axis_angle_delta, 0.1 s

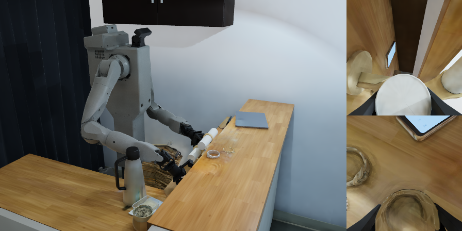R 605 -469 44, 59 27 -76, 42 -91 1, 59. L 592 -111 116, 76 -64 -13, 16 -1 99, 49. Base. Head 0 40. Camera 1034 -1834 960, -33 88 -34, 94 35 0

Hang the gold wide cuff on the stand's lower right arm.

right position: 0.1 0.3 0.0; rotation: 0.81 -0.37 -0.45 0.9; gripper: 5.2
left position: 0.0 0.0 0.0; rotation: 0.46 0.88 0.05 0.1; gripper: 4.5
base: 0.0 0.0 0.0
